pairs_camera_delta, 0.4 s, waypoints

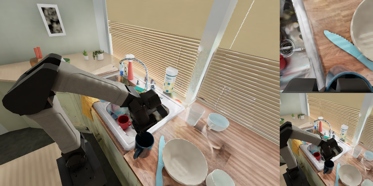R 3 199 552, 30 67 68, 39 56 -73, 7. Camera 611, 5 -80 -59

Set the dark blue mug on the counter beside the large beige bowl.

position x=+11 y=+17 z=+17 rotation rx=+1.4 ry=+1.9 rz=-4.2 grip=-7
